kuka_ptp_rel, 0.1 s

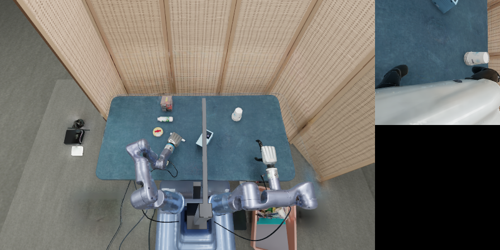R joints 3 -66 4 -98 -91 90 -7, 322 -372 223, 51 41 -75, 82 2 57, 98, tips -2 76 138, -9 158 140, -21 78 98, -34 85 78, -49 82 69. L joints -73 -91 10 -95 22 66 52, 420 142 46, 5 8 -100, 88 -48 1, 60, tips -11 84 130, 0 136 143, 12 80 93, 28 85 80, 45 83 72. Camera -127 32 1411, 46 2 -89, 2 -100 -1

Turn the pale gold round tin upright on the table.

R: GRIP(97.2)
L: PTP_REL {A1 2.65, A2 1.54, A3 1.23, A4 -2.17, A5 3.84, A6 0.91, A7 -2.22}
L: GRIP(85.3)
L: SET_thumb({thumb_x 0.1, thumb_y -2.6, thumb_z 2.2})
L: SET_index({index_x -0.3, index_y 3.5, index_z -0.3})
